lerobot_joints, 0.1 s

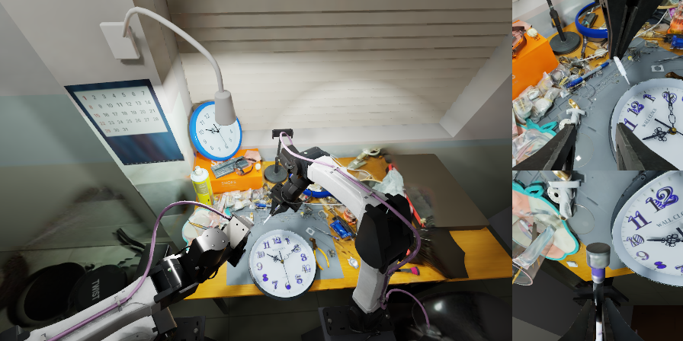R joints 25 108 96 -75 -32 63, 293 -52 180, -19 49 -85, -63 -72 -28, 4. L joints -56 53 35 -11 -15 0, 216 48 215, 69 -55 -47, -67 -73 -13, 27. Camera -66 27 822, 65 -4 -76, -6 -100 0
{"right_j1.pos": 24.7, "right_j2.pos": 108.2, "right_j3.pos": 96.0, "right_j4.pos": -75.3, "right_j5.pos": -31.9, "right_j6.pos": 62.6, "right_grip.pos": 4, "left_j1.pos": -55.6, "left_j2.pos": 52.7, "left_j3.pos": 34.6, "left_j4.pos": -11.1, "left_j5.pos": -15.0, "left_j6.pos": 0.3, "left_grip.pos": 30}

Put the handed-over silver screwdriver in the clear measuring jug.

{"right_j1.pos": 26.0, "right_j2.pos": 106.2, "right_j3.pos": 93.3, "right_j4.pos": -71.5, "right_j5.pos": -33.3, "right_j6.pos": 68.6, "right_grip.pos": 0, "left_j1.pos": -58.5, "left_j2.pos": 52.9, "left_j3.pos": 31.7, "left_j4.pos": -4.2, "left_j5.pos": -18.7, "left_j6.pos": 0.8, "left_grip.pos": 31}
